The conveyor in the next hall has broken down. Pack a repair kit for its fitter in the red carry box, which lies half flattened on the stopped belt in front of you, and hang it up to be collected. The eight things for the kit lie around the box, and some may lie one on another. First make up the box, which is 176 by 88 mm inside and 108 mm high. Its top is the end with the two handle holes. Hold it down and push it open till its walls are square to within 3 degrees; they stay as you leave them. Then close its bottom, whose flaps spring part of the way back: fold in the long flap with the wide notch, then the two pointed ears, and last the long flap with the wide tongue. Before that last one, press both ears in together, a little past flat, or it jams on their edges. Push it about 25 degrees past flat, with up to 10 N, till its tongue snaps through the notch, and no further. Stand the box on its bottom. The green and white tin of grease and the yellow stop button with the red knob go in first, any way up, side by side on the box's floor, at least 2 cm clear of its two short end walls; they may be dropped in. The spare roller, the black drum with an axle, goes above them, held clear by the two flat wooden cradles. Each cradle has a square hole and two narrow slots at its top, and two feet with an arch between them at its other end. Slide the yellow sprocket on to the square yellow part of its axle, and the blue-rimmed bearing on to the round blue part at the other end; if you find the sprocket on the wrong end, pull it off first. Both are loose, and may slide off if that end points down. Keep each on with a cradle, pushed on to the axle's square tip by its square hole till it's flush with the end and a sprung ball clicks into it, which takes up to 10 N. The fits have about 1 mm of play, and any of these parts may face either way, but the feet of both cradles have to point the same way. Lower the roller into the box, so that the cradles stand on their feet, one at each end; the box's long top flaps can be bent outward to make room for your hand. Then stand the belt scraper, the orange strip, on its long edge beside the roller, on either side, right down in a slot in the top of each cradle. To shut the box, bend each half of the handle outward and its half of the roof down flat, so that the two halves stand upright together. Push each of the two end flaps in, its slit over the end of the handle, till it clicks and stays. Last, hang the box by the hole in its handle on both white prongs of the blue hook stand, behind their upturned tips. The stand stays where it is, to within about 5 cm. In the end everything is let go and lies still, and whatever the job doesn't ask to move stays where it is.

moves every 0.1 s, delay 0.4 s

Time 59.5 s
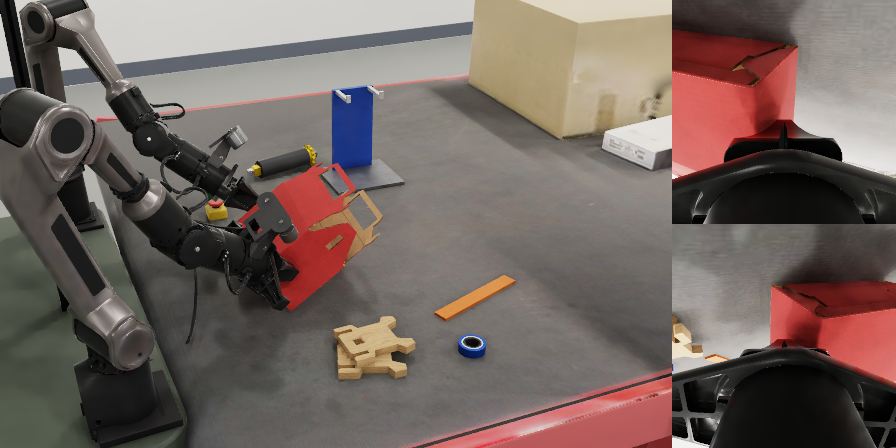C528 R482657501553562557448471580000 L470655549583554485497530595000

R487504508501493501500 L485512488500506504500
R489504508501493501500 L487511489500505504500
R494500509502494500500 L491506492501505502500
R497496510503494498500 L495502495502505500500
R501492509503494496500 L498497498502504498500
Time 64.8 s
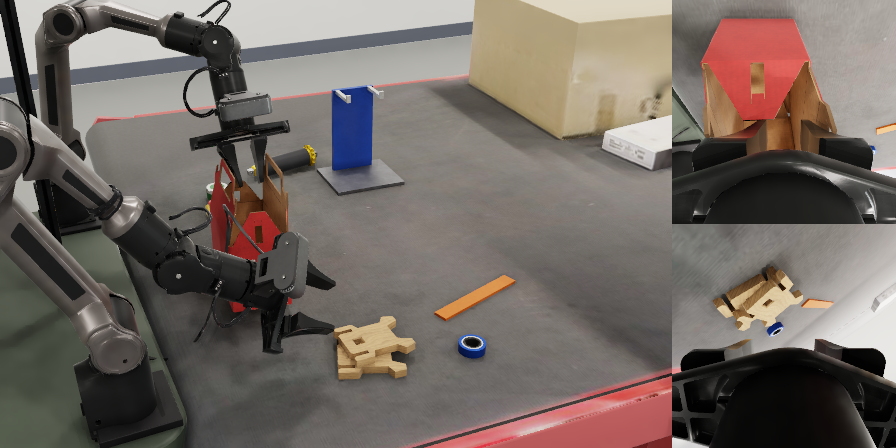C528 R497652470579553531504445584060 L465637537518588456596494527033

L486498490496501505514
L486497491496501505510
L486497490496501505505
L486496490496501505500
L486495491496501505500
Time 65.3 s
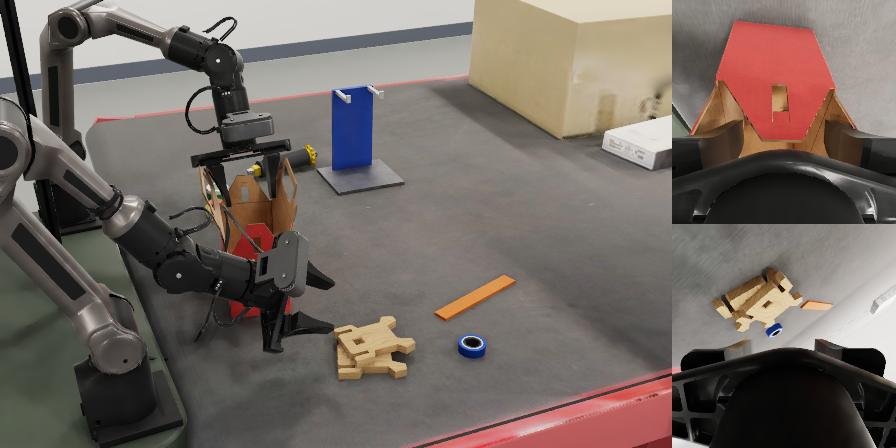C528 R497652470578553532503446584060 L465643536517589458596495528070

L486495491496501506500
L486495491496501506500
L486495491496501505500
L489496493497501504500
L493496496498501502500
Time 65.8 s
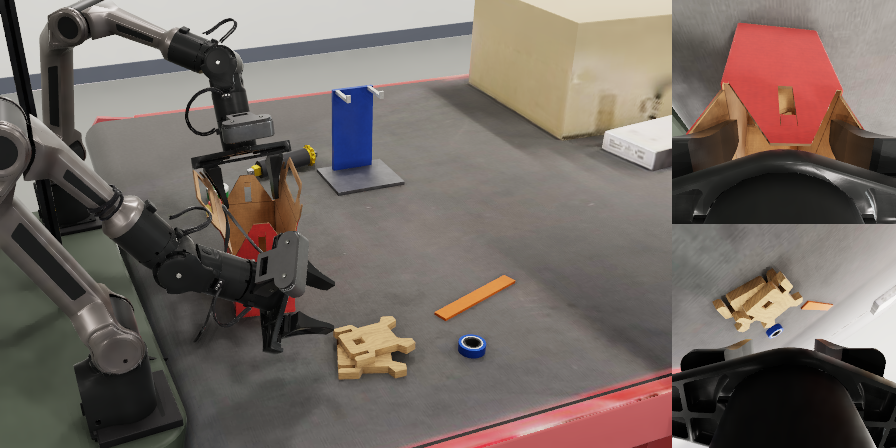C528 R497652470578553532503446584060 L465644536518589458596494528076

L496497499
L498498500
hold
hold
L500501501500500500509
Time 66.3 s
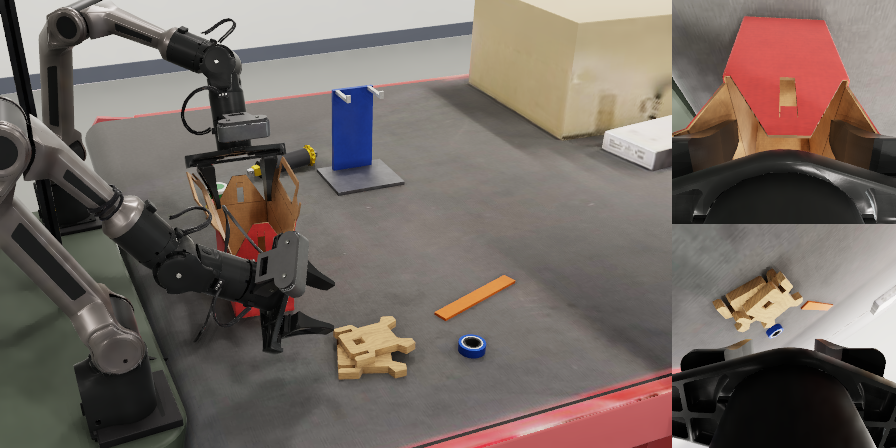C528 R497652470578554532503446584060 L462643534513588455596499527076

L500502500500500500509
L500506500500500500505
L499509500
L500512500
L500514500
